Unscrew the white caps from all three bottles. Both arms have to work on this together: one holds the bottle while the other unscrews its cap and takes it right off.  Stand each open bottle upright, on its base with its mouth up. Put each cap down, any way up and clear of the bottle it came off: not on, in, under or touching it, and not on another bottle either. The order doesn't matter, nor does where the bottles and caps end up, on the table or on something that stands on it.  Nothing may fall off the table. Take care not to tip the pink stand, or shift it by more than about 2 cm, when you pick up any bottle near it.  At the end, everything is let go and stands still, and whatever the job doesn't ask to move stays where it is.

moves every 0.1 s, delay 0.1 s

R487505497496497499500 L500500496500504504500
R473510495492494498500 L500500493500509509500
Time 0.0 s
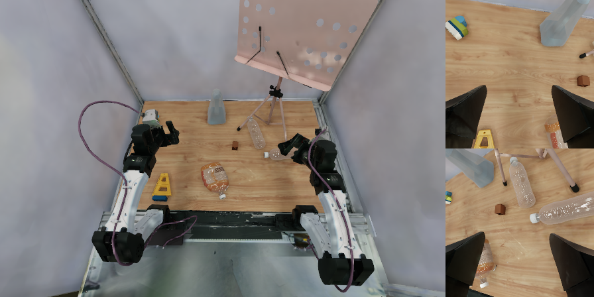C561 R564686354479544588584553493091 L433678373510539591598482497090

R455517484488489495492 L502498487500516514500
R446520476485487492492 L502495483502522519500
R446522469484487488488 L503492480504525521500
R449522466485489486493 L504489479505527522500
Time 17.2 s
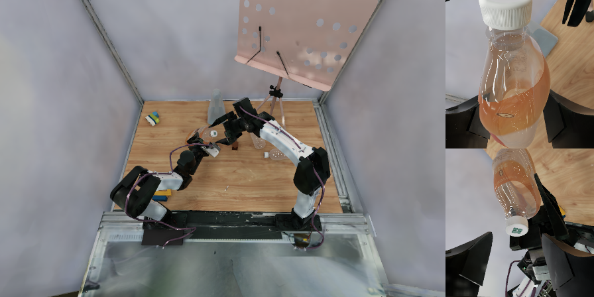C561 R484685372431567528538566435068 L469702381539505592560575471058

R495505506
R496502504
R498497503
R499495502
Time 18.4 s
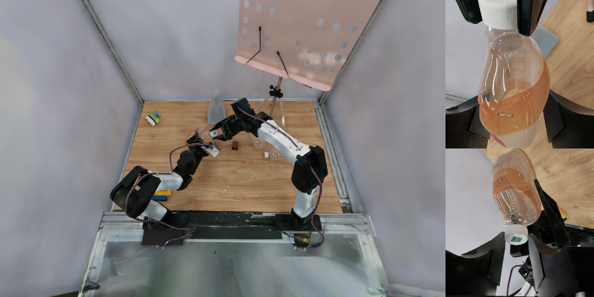C561 R483687373432568528538565434029 L469702381539504592560575471058

R500499500500500500472
R500499500500500500473
R500499500500500500473
R500499500508492497490
R500499500516484494490
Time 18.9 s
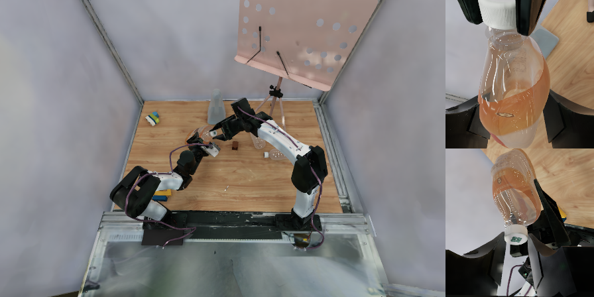C561 R483686373432568528538565435029 L469702381539504592560575472058

R500499500528472489490
R501499500538464486490
R501500499544457483490 L501502500
R501500498548454482490 L501502500
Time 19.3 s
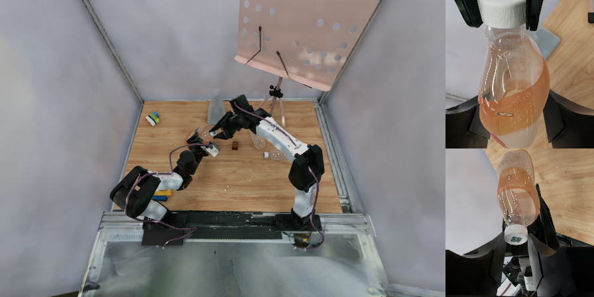C561 R483686374432568528560573467029 L469701381538503592560575472057

R501500498549453481490 L501502500
R502500499550452481490 L501503500
R502500499550452481490 L501503500
R501500498550451481490 L500503500
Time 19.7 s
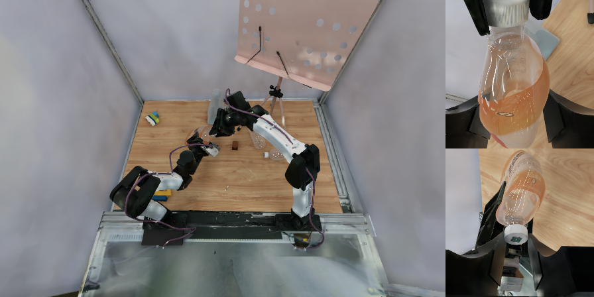C561 R483686374432568528574562528029 L469701381539503592560575472057

R501500498550451480490 L500502500
R501500499549451480490 L500502500
R500499499549451480490
R499498499549451481490
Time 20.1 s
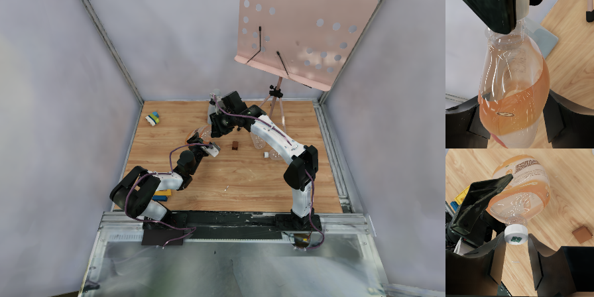C561 R483686374433569528558525578029 L469702381539505592560575471057

R499497498542459484490 L500498500
R498495497535465488490 L501496500
R502491495523477493490 L502494500503501498490
R505487494515485497490 L502494500503501498490
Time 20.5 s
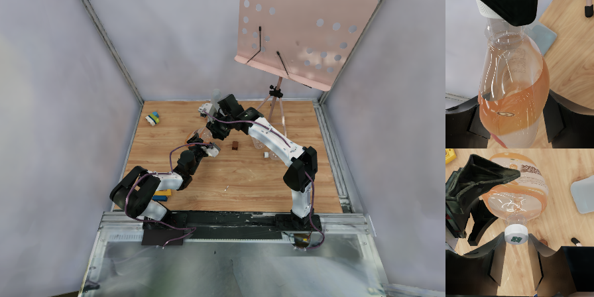C561 R484687374434570527528489595029 L469703380538507592559575470057

R510483492509492500490 L502494500503501498490
R515480490505495501490 L501496500
R516481490503497501490
R514484489 L498502500
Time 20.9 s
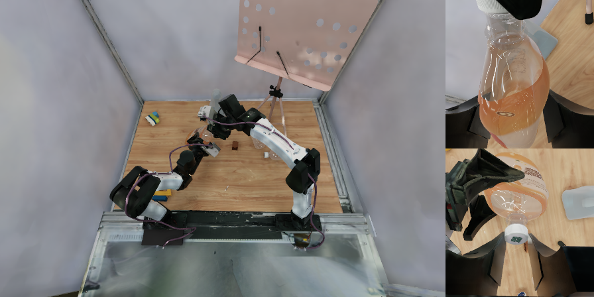C561 R485683373432568529522482596029 L470701381540503591560574471057

R512491491 L497504500
R511496492 L497505500
R510499493 L497505500
R509499493 L497504500
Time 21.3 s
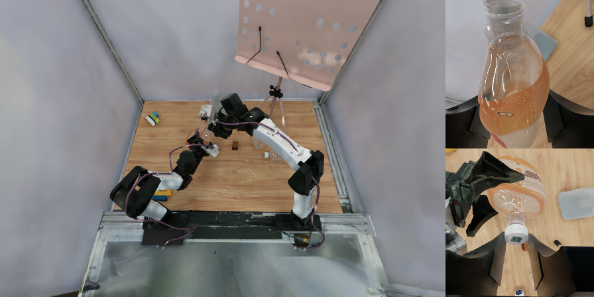C561 R486681372432567529521481596029 L470701381541503591560574471057

R509499494 L497503500
R509498494 L497502500
R508499495 L498502500
R506500496 L498502500
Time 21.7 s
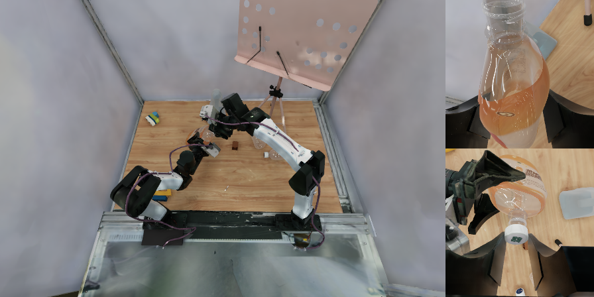C561 R487680371432567528521481596029 L470702380541503591560574471057

R503501498
R500503499
R500503500
R499503501
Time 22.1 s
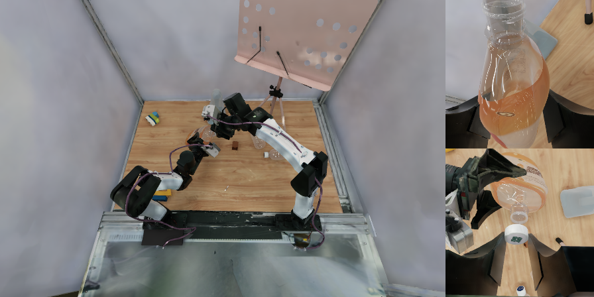C561 R488680370431567527521482596029 L470702380540504592560574471057

R499503501
R499502501
R499502501
R499502501
R499502501
R499502501
R499502501
R500502501
R499502501
R500502501
R499502501
R500502501
hold
R511508503498502496490 L489505502497500495490
R523514505496504493490 L478511505495500490490
R541524504492506487490 L463517507490500482490
R556533501488508481490 L452518510488499474490
R542550488486506475490 L466507525489501470490
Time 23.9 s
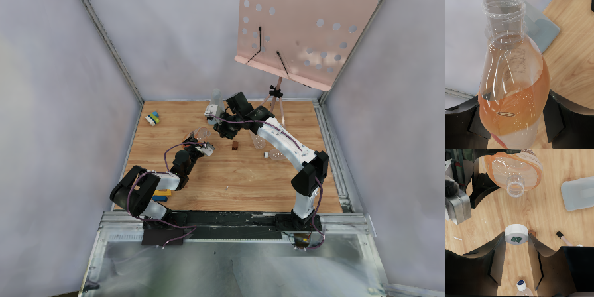C561 R496683372437573527524485596029 L458708383535509593568566469057

R523565476484503471490 L484495539490504468490
R504578468483500468490 L498489553491507468490
R496584464483499466490 L500483561492507467490
R499580465484501465490 L490489560491508466490
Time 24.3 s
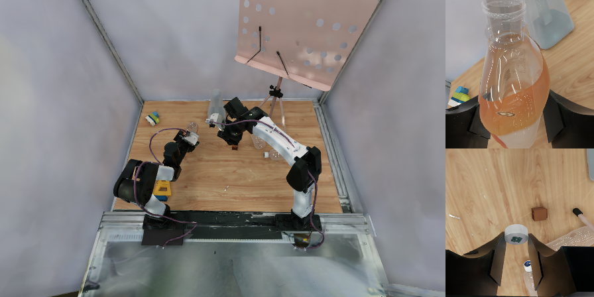C561 R499704367459590514521494598029 L450708397535507593584542465057

R506571471486504465490 L483498555488509465490
R508563476490504468490 L481506550489510466490
R507561477493503470490 L484509546491511468490
R508547481496502479490 L496511529495510477490
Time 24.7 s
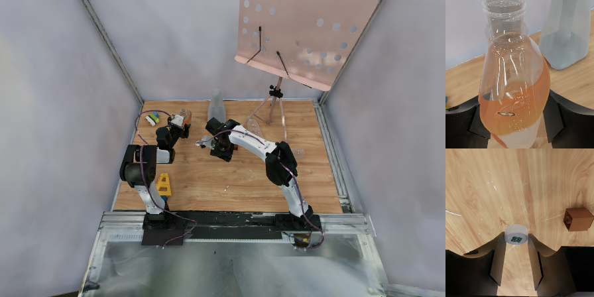C561 R498729359489599501520502598029 L441713415538507592591511461057

R506532487499501486490 L504510514499509485490
R506518495501502493490 L508505503503507491490
R504513499502502496490 L507501502505506495490
R504514499502502497490 L504503502503504496490
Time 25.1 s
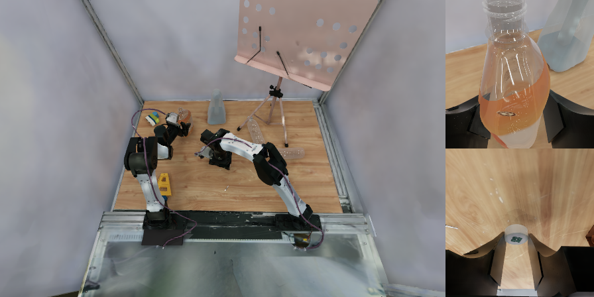C561 R499738355498600498520503598029 L442718418544504590590500456057

R503513499501502497490 L503505501502503497490
R504510498501501497490 L502504501500502498490
R503506498501501497490 L501504501
R504504498501501497490 L501504501498502498490
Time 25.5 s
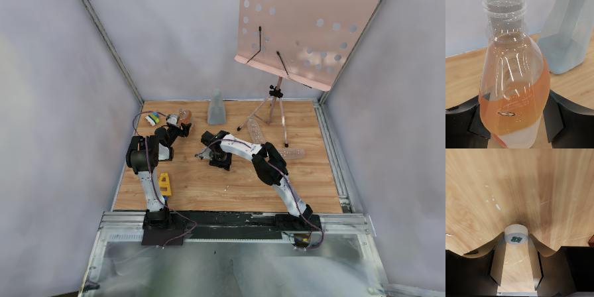C561 R498741355498600498520502598029 L442719418544501590590501456057

R504502498500501497490 L501504500498502498490
R504501497500501497490 L501504501498502498490
R504501497500501496490 L501504500498502498490
R504501497500501497490 L501504500498502499490
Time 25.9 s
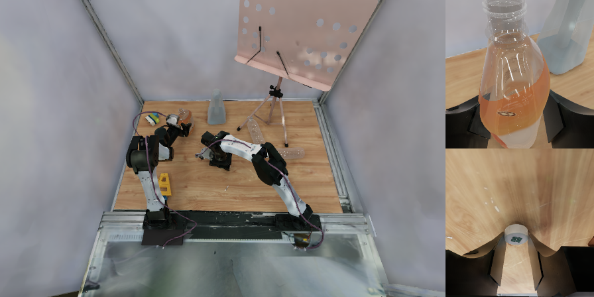C561 R499741356498600499520501598029 L442719418545500589589501455057

R503501498500501497490 L500504500498501499490
R503501498 L500504500
R502501498 L499503500
R502500498 L499503500
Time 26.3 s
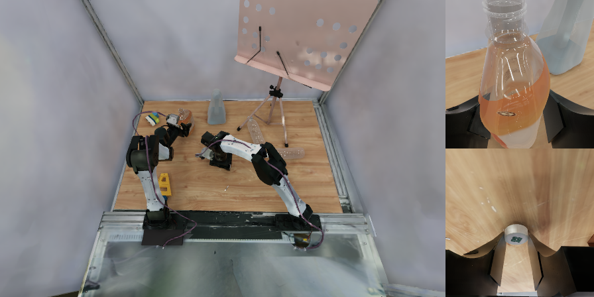C561 R499742356499600500522500598029 L442719418546500589589500454057

R501499498 L499503500
R500499498 L500503500
L499503500
L500503500
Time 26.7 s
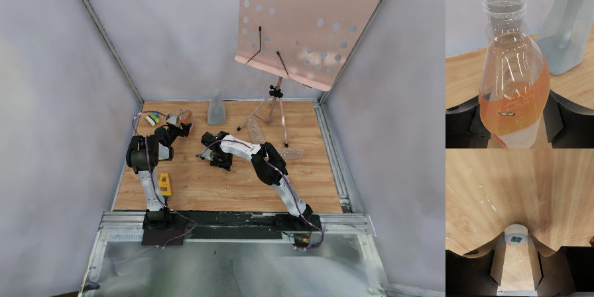C561 R500742356501600499522501598029 L442719418546500589589500454057

L500503499
R498499500 L500503499
R498499500 L499503499
R498499501 L500503499
R498499501 L500503499
R499499501 L500503499
L499503499
L499503499
L500503499
L500503499
R499499501500500501525 L499503499499500500533
R499499501500500501525 L500503499499500500533
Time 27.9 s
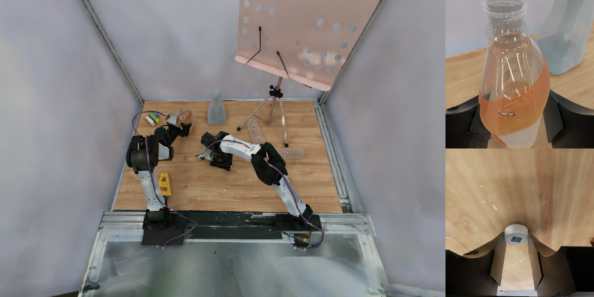C561 R500742355501600499522501598029 L442719418546500589589500454058

R499499501500500501523 L500503499499500500531
L499493501
L499484503506500500500
L499482504507500500500
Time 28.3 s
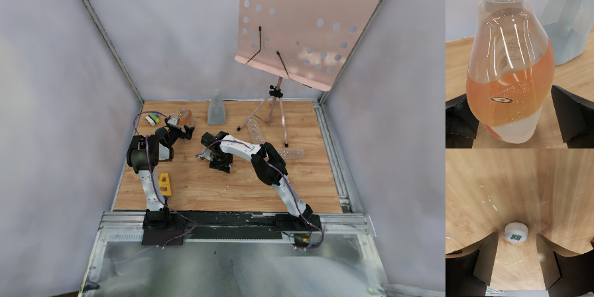C561 R500742355501600499522501598053 L443724417546507589589496454089

L499482504507500500500
R500494501 L495481495506500500500
R500490501 L490482485505500500500
R499482501 L483481470504500500500
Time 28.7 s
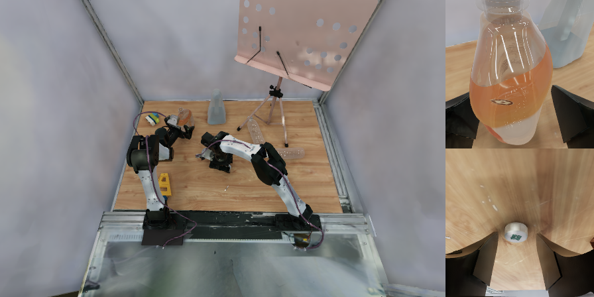C561 R499741356500600499522501598053 L442723416545505589589497455089

R500476499 L480474461504501500500
R502472498 L480463458506502500500
R504471497 L482458458506503501500
R516465499498499499506 L488464466505504501500
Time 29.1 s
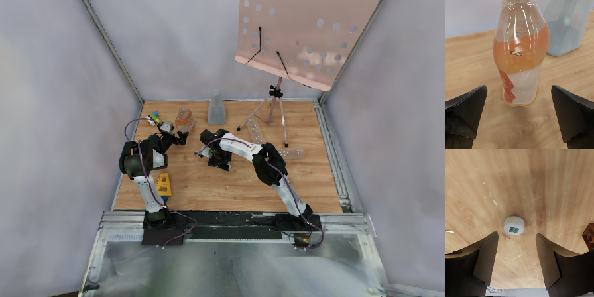C561 R498736357500600500522500598053 L433718404543504590590497457089

R525458502498497499506 L493474473503504500500
R548462508498494500514 L500489484500504500500
R568466516498492502510 L503501489497504499500
R582470520499490504517 L504504494497503499500
